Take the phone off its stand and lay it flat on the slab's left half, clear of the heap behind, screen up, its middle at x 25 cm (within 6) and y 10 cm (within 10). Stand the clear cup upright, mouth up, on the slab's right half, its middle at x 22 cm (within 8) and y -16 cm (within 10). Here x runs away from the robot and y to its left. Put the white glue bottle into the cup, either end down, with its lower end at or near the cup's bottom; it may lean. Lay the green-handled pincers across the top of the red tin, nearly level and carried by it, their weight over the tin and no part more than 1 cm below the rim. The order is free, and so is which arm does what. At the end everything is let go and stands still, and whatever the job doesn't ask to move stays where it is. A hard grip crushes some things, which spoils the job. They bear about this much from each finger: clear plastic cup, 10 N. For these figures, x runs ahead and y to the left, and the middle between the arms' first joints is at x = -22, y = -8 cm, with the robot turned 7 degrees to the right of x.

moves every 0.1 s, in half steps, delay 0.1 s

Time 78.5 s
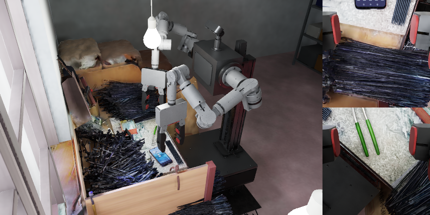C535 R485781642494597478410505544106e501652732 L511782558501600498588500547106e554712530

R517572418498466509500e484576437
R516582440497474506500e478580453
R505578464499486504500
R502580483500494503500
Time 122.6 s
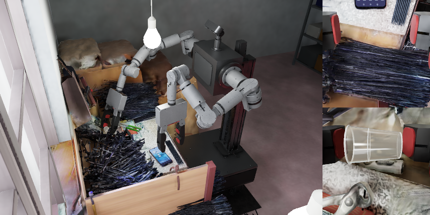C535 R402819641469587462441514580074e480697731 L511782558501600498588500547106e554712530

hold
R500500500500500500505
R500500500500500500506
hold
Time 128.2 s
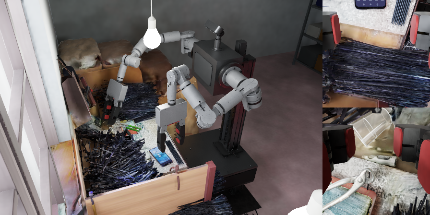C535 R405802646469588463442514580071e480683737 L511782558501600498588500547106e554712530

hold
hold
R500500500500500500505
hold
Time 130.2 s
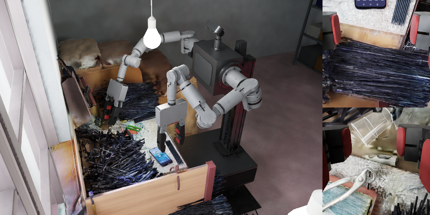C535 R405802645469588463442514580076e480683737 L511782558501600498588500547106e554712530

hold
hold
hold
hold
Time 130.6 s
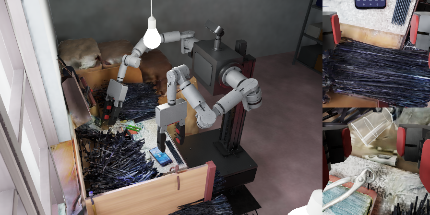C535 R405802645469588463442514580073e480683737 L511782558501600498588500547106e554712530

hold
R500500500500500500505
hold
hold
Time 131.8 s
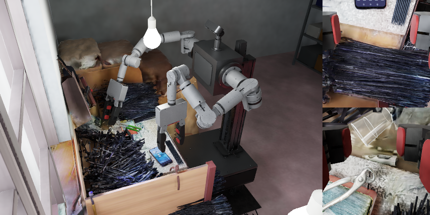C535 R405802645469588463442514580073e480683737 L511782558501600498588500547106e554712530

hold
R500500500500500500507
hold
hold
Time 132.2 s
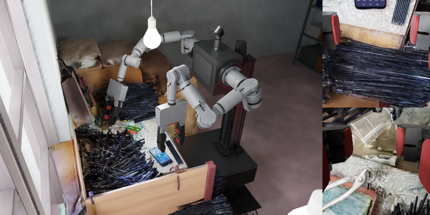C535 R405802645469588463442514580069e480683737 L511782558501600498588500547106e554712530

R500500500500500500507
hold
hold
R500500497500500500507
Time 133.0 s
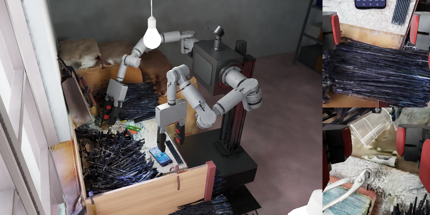C535 R405802646469588463442514580076e480683737 L511782558501600498588500547106e554712530

hold
hold
hold
hold
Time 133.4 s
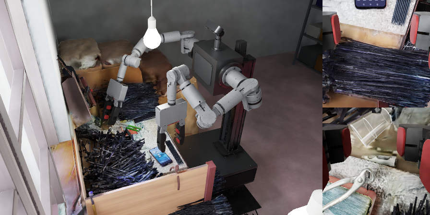C535 R405802646469588463442513580073e480683737 L511782558501600498588500547106e554712530

hold
R500500500500500500505
hold
hold
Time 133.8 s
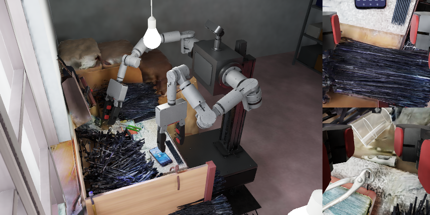C535 R405802646469588463442513580070e480683737 L511782558501600498588500547106e554712530

R500500500500500500505
hold
hold
R500500500500500500505
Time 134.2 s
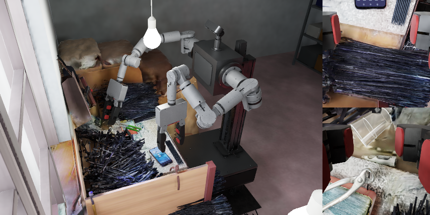C535 R405802646469588463442513580074e480683737 L511782558501600498588500547106e554712530

hold
hold
R500500500500500500507
hold
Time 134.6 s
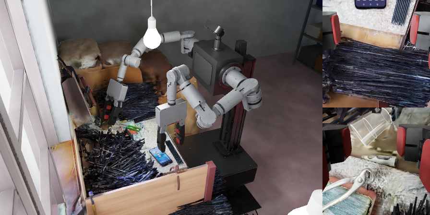C535 R405802646469588463442513580074e480683737 L511782558501600498588500547106e554712530

hold
R500500500500500500507
hold
hold
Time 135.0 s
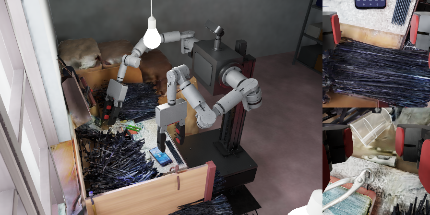C535 R405802646469588463442513580069e480683737 L511782558501600498588500547106e554712530

R500500500500500500509
hold
hold
R500500500500500500509
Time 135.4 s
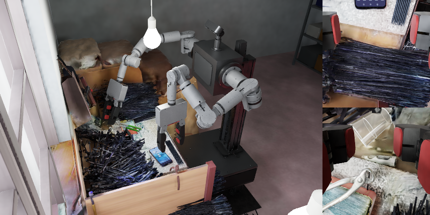C535 R405802646469588463442513580071e480683737 L511782558501600498588500547106e554712530

hold
hold
R500500500500500500507
hold
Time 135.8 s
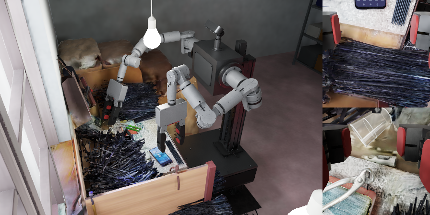C535 R405802646469588463442513580076e480683737 L511782558501600498588500547106e554712530

hold
R500500500500500500507
hold
hold
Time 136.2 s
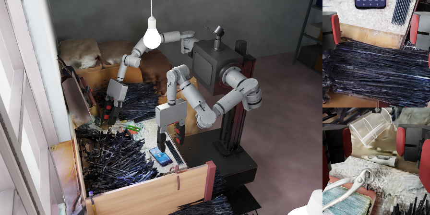C535 R405802646469588463442513580070e480683737 L511782558501600498588500547106e554712530

R500500500500500500507
hold
hold
R500500500500500500505
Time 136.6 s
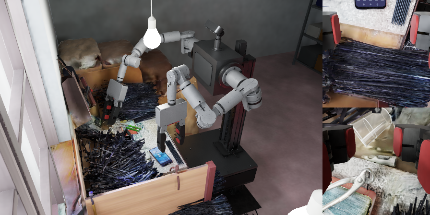C535 R405802646469588463442513580070e480683737 L511782558501600498588500547106e554712530

hold
hold
R500500500500500500505
hold
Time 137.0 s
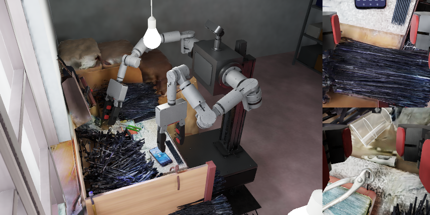C535 R405802646469588463442513580075e480683737 L511782558501600498588500547106e554712530

hold
R500500500500500500506
hold
hold
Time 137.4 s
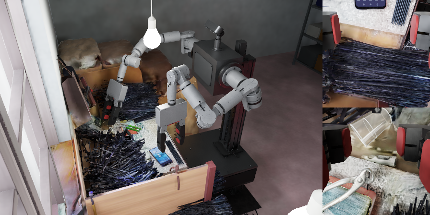C535 R405802646469588463442513580071e480683737 L511782558501600498588500547106e554712530

hold
hold
hold
hold
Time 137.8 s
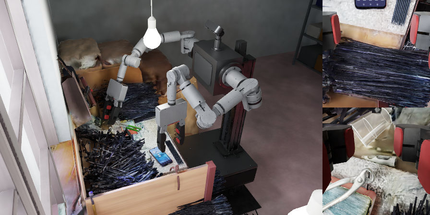C535 R405802646469588463442513580071e480683737 L511782558501600498588500547106e554712530

hold
hold
hold
hold
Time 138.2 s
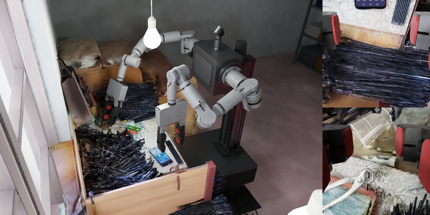C535 R405802646469588463442513580074e480683737 L511782558501600498588500547106e554712530

hold
hold
R500500500500500500507
hold
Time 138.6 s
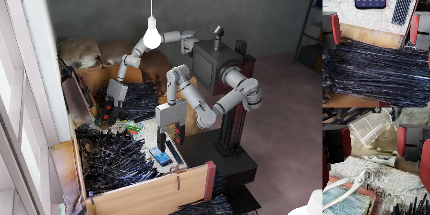C535 R405802646469588463442513580075e480683737 L511782558501600498588500547106e554712530

hold
R500500500500500500506
hold
R496496496493510496506
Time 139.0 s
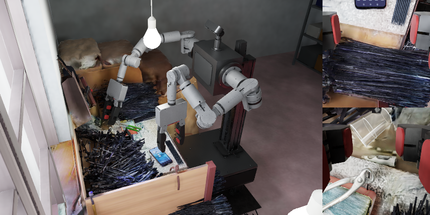C535 R405802646469588463442513580070e480683738 L511782558501600498588500547106e554712530

R490492494487518491511
R482486487476530484507
R475482486469540481511
R475482483469544478508
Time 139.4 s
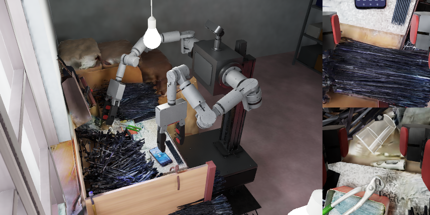C535 R402799643469585457457528586083e479684740 L511782558501600498588500547106e554712530

R473482482467544476514e498500509
R472484480466544475507
R472486480466544475510
R472490480466542475505
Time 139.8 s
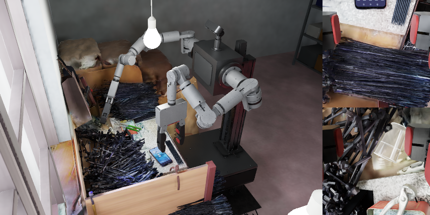C535 R397796639468578447493554584099e478685743 L511782558501600498588500547106e554712530

R472490480466542475508
R472496480466542472500
R469500481466540469505
R470506479467536471505
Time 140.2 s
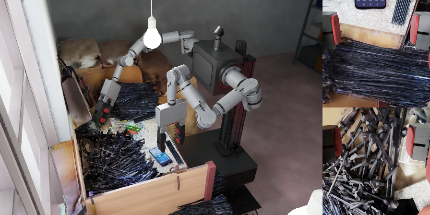C535 R391794634465570438529571565105e476689745 L511782558501600498588500547106e554712530

R470508479467536471500e498536490
R479514484475528477500e501530487
R486516485479520484500
R493524493490510491500
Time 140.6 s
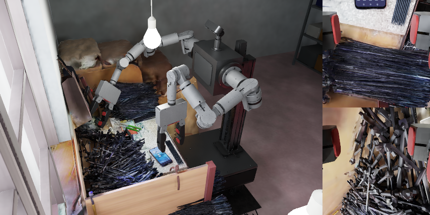C535 R384796631462563432555574539106e475697745 L511782558501600498588500547106e554712530

R499528499
R501516499
R501504501
hold
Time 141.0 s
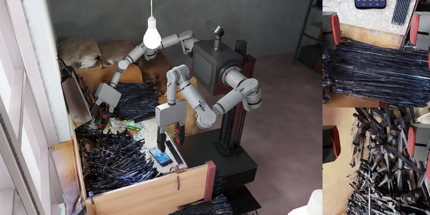C535 R384800631462562431558574535106e475701744 L511782558501600498588500547106e554712530

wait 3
R500502500
R500504500
R500506500
R500506500
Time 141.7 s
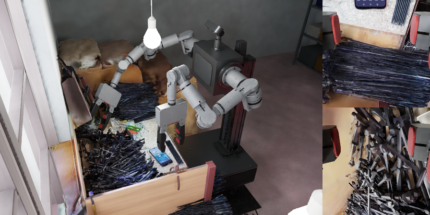C535 R384800630462562431558573535106e475701744 L511782558501600498588500547106e554712530

R501504499
R501504499
R500504500
R500506500
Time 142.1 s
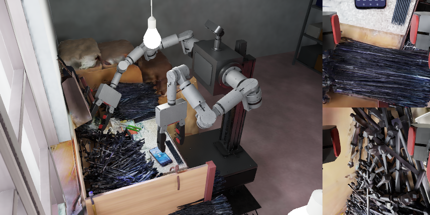C535 R384801631462562431558573535106e475702744 L511782558501600498588500547106e554712530

R500506500
R500506500
R500500500
hold
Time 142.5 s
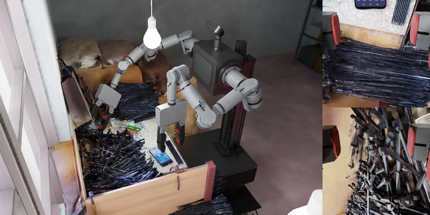C535 R384801630462562431558574534106e475703743 L511782558501600498588500547106e554712530

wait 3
R501500499
R501502499
R503502500
R504504498
R504504498
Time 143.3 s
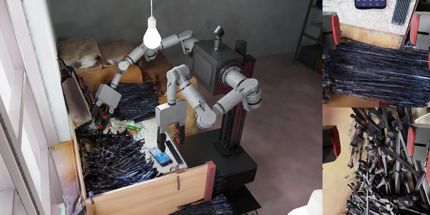C535 R384802630462562431558574535106e475703743 L511782558501600498588500547106e554712530

R505502497
R500500500
R500500500
R504502498
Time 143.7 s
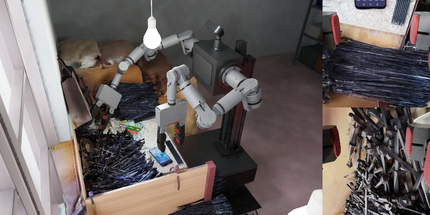C535 R385802630462562431558574535106e475703744 L511782558501600498588500547106e554712530

hold
hold
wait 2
R504500498
R504500498
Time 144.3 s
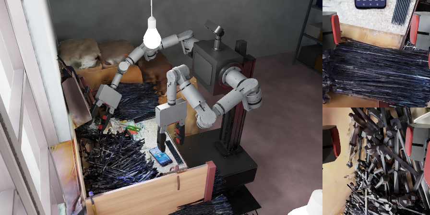C535 R385802630462562431557574535106e475702744 L511782558501600498588500547106e554712530

R504500498
R504500498
R506500500
R506500500
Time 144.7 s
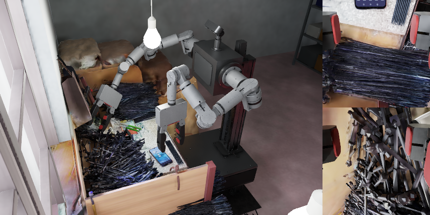C535 R386802630462562431557574535106e475702744 L511782558501600498588500547106e554712530

R504500498
R504500498
R504500498
R504500498
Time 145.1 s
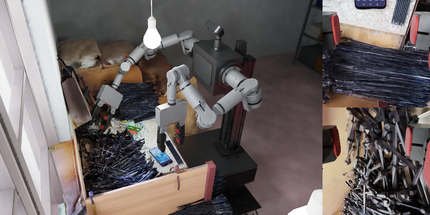C535 R387802629462562431557574535106e475701744 L511782558501600498588500547106e554712530

R504500498
R504500498
R504500498
R504500498
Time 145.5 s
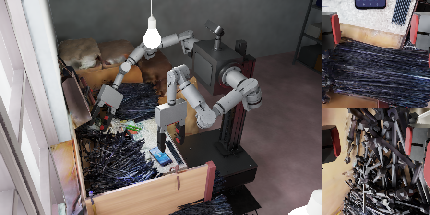C535 R388802628462562431557574535106e475701744 L511782558501600498588500547106e554712530

R504500498
R504500498
R505500497
R506500500
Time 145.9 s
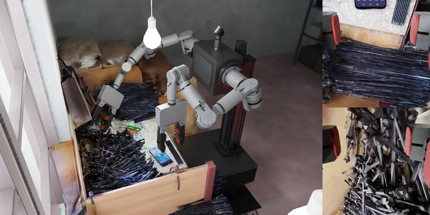C535 R389802628462562431557574535106e475700745 L511782558501600498588500547106e554712530

R506500500
R504500498
R504500498
R504500498
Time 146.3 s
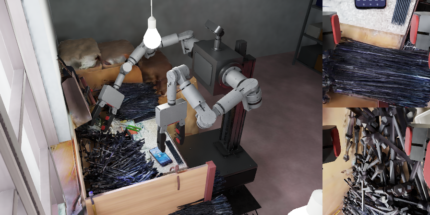C535 R390802628462562431557574535106e475699745 L511782558501600498588500547106e554712530

R504500498
R504500498
R504500498
R504500498
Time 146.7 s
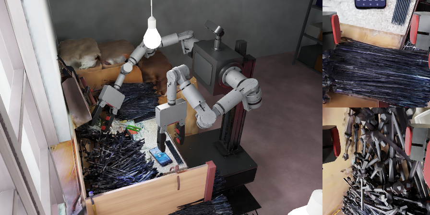C535 R391802627462562431557574535106e475699745 L511782558501600498588500547106e554712530

R504500498
R506500500
R506500500
R504500498
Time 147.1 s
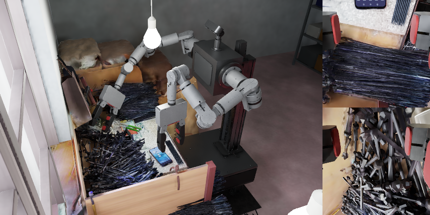C535 R392802627462562431557574535106e475698745 L511782558501600498588500547106e554712530

hold
hold
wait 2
R499484499
R497470497501500501500
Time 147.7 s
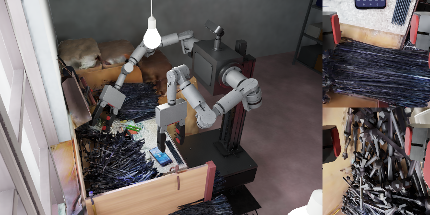C535 R392802627462562431557574535106e475698744 L511782558501600498588500547106e554712530

R485484487507496504500
R472496478510492506500
R485512481506494505500
R498526493
